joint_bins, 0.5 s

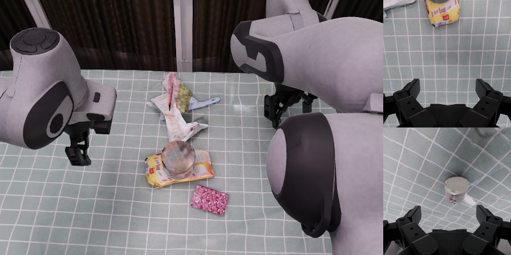R joints -2 33 3 -96 -15 104 -71, 570 -301 115, -40 -22 -89, 55 -84 -4, 85. L joints -31 -7 21 -145 3 139 32, 443 174 169, 0 0 -100, -100 -1 0, 85. Camera 84 -80 887, 50 3 -86, 7 -100 0

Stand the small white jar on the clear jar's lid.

127 128 129 128 127 128 129 255 128 128 128 128 128 128 128 255
